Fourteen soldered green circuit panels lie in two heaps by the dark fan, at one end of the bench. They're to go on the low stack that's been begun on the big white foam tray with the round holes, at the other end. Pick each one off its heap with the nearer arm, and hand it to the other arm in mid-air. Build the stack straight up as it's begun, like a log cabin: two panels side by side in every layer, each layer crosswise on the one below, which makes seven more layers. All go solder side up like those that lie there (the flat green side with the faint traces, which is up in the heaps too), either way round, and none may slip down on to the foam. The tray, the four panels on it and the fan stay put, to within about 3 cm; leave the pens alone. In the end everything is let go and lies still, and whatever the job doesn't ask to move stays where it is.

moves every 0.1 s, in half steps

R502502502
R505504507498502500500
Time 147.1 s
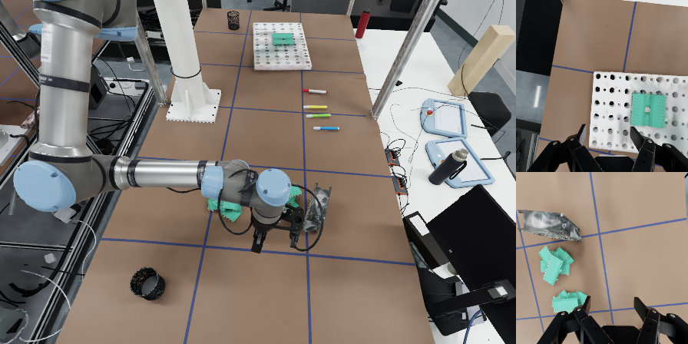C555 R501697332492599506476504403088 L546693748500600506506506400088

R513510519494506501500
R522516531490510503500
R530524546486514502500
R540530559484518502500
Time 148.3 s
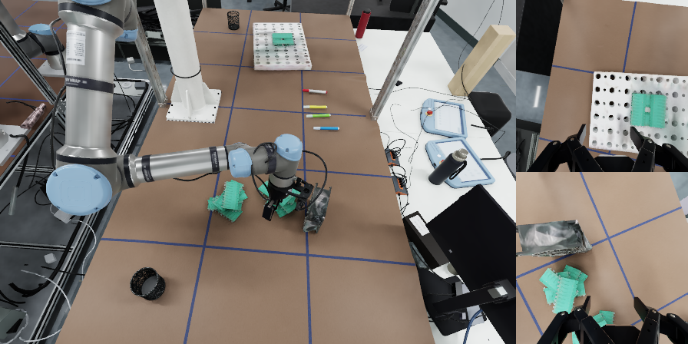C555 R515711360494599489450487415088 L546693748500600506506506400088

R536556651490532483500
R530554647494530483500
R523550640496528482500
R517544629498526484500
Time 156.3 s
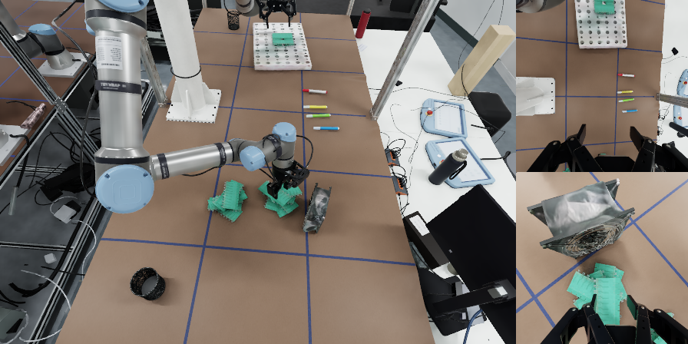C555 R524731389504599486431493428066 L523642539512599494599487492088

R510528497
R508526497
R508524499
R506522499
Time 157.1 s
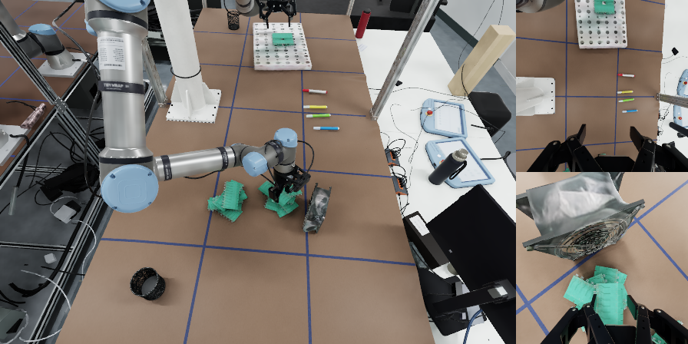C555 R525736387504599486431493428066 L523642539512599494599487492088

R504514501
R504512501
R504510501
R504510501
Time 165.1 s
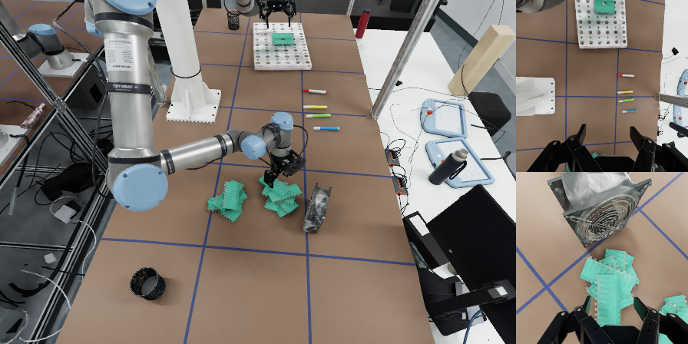C555 R522732402503599486427493433087 L523642539512599494599487492088

hold
hold
hold
hold
R504506497500500500478
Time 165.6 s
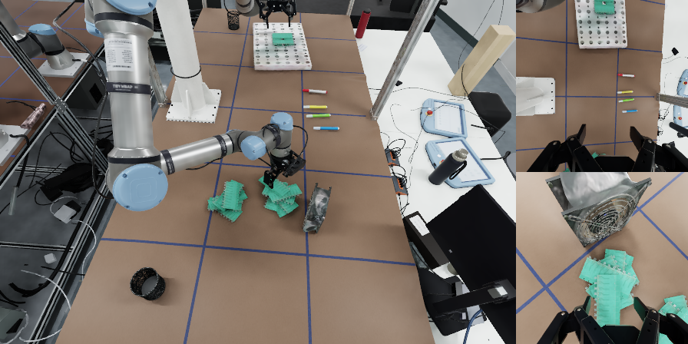C555 R522733402503599486427493433087 L523642539512599494599487492088

R507512495500500500478
R509520493500500500478
R511524490
R511524492500500498490
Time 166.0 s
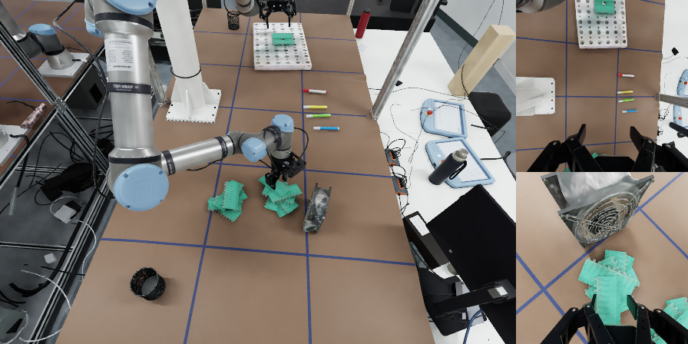C555 R523735401503599485426492433066 L523642539512599494599487492088

R511524492
R511522492
R509520495
R509518495
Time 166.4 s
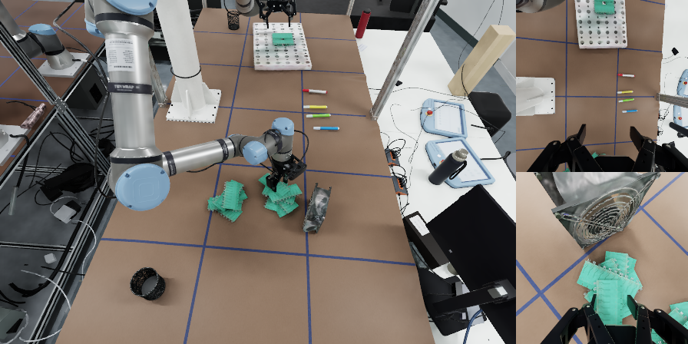C555 R524737400504599485426493433066 L523642539512599494599487492088

R507516495
R508514497
R508512497
R506512497
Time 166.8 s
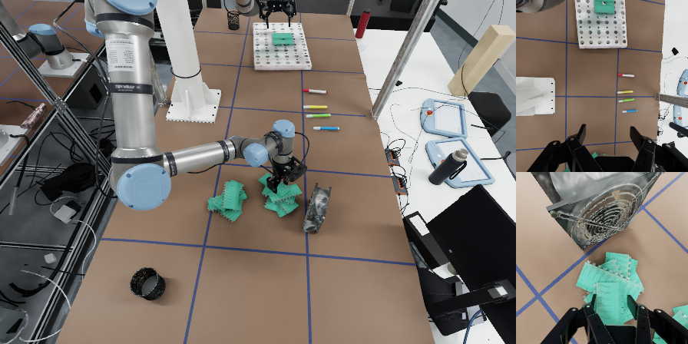C555 R525739399504599485426493433066 L523642539512599494599487492088

R506510497
R506510497500500498500
R506510497
R504508499
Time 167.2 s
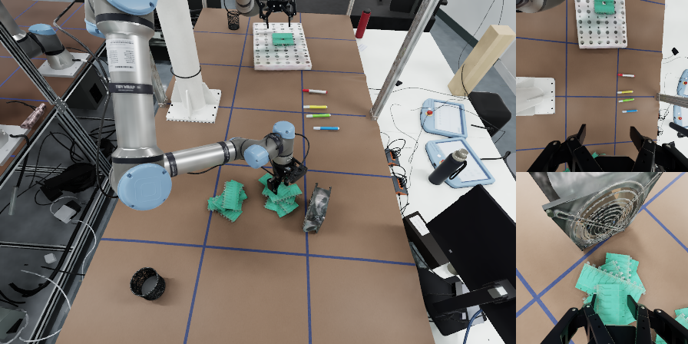C555 R525740399504599485426493433066 L523642539512599494599487492088

R504508499
R502508500
R502508500
R502508502
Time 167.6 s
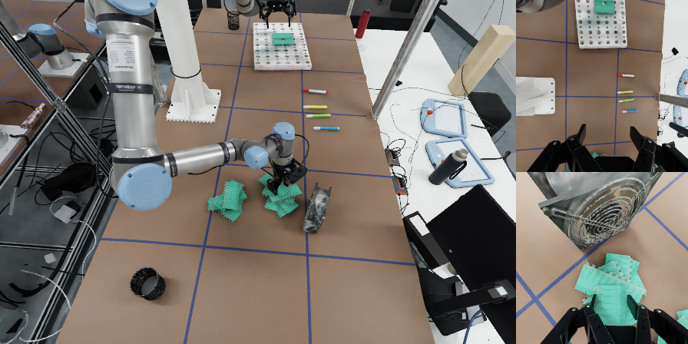C555 R525741399505599485426493433066 L523642539512599494599487492088

R502508502
R502508502
R502506502
R502506500
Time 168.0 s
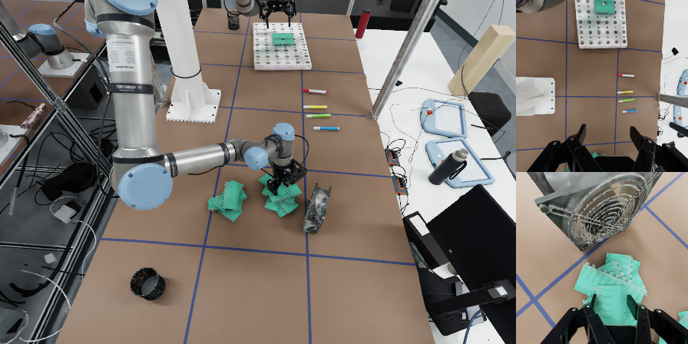C555 R525742399505599485426493433066 L523642539512599494599487492088

R502506500
R502506500
R502504502
R502504502
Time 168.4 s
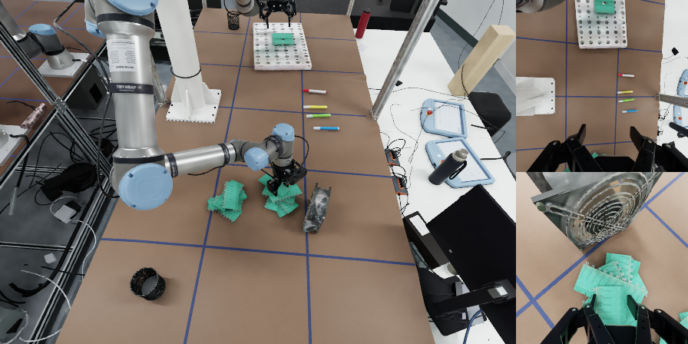C555 R525742398505599485426493433066 L523642539512599494599487492088

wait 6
R502500502
R503498504
hold
hold
R502498502502500500492
R502498502502500500492
R502484502502500500492
R503470504
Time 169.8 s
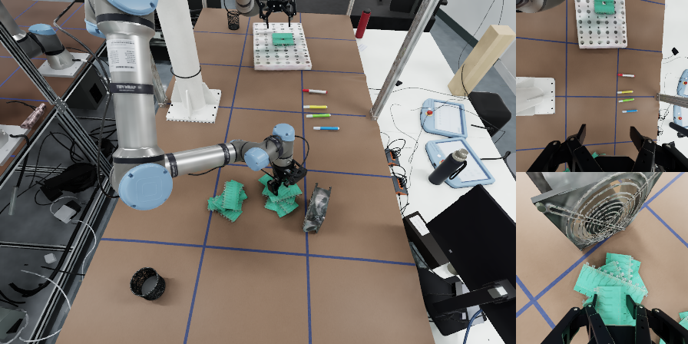C555 R525742399504599486426494433061 L523642539512599494599487492088

R501442522502504500465
R499418540502510500467
R498398577506516499467
R496384607508524499467
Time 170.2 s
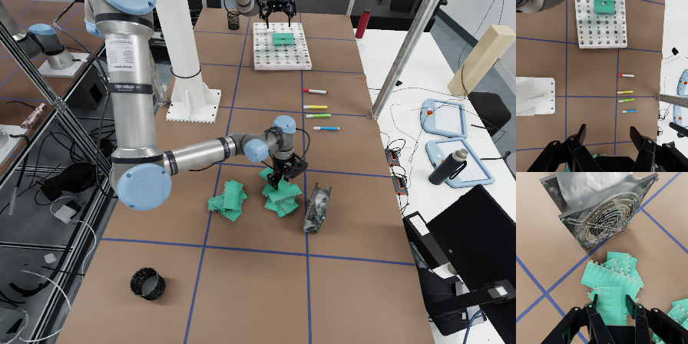C555 R525734403504599486424494436060 L523642539512599494599487492088

R495378634510528497490
R496404609508524497490
R495402618508524497490
R494400624508526499490
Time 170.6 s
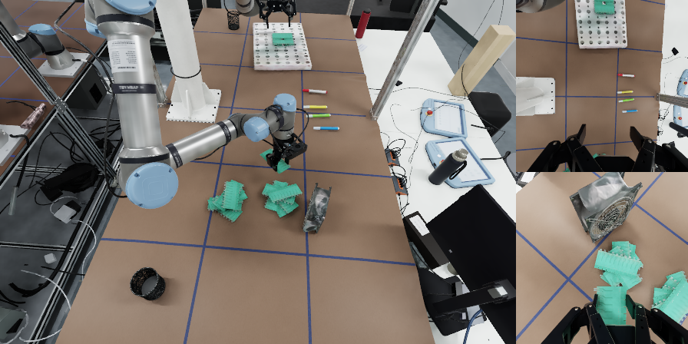C555 R525721417504599489417497444060 L523642539512599494599487492088

R494392640510528499490
R495412612508522499490
R496408620508524499490
R494404626508526497490
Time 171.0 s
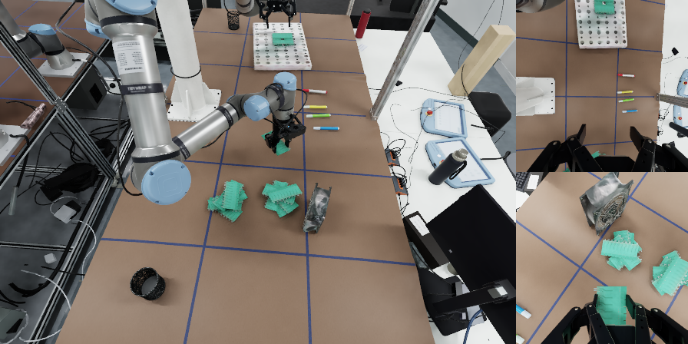C555 R524709432503600492412499453060 L523642539512599494599487492088

R494392640510528497490
R495414612508522497490
R494408620508524497490
R494402624508526497490
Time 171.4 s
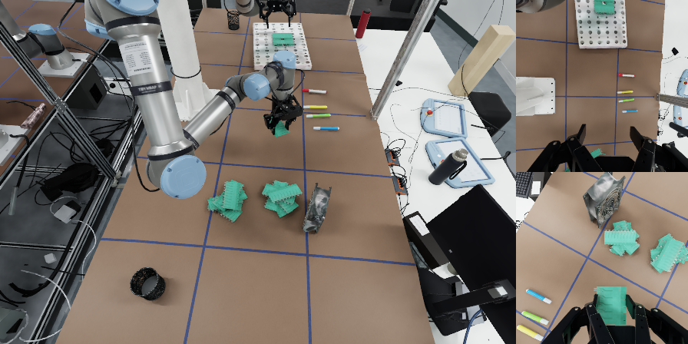C555 R523698446504600495407502463060 L523642539512599494599487492088

R494392638510528497490
R495412612508522497490
R494408620507524495490
R494402626507524495490
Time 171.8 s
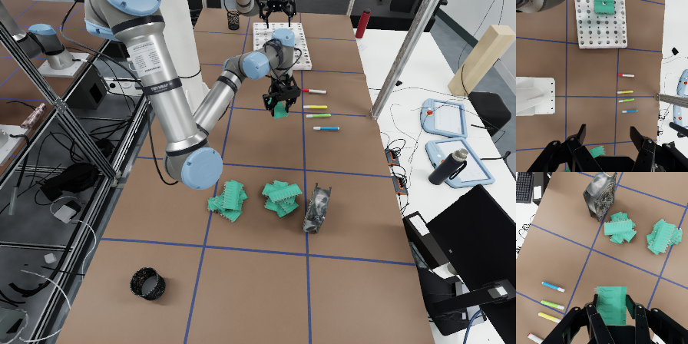C555 R523687461505600498404504473060 L523642539512599494599487492088

R494392638507528495490
R495412612507522495490
R495408618507524495490
R494402624507526495490
